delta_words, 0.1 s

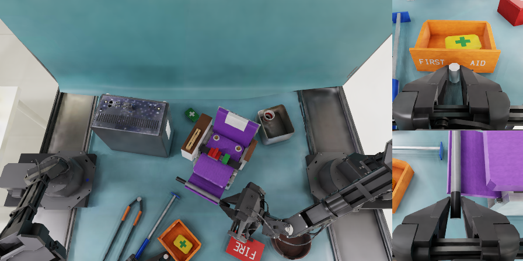R 85 744 97, -68 64 35, 46 1 89, 12. L -98 837 -49, 67 29 68, 71 0 -70, 13. Camera 860, 0 91 42, 100 0 0

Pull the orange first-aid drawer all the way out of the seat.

R right 1 down 2 tipaway 0 close 5 L left 1 near 1 tipaway 0 open 18
